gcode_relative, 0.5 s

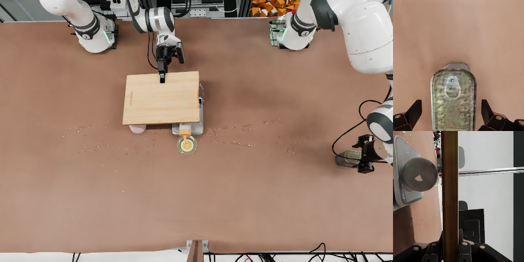R 309 -145 132, 100 1 3, -3 -6 100, 17. L 643 676 69, -2 0 -100, 98 -21 -2, 84. Camera 853 25 1063, -32 -2 -95, 0 100 -2

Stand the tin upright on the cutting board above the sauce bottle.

T1 G91 G1 X0.1 Y0.2 Z-11.9 A0.0 B0.0 C0.0 S0.7
T2 G91 G1 X-0.3 Y0.1 Z-3.4 A0.0 B0.0 C0.0 S80.8
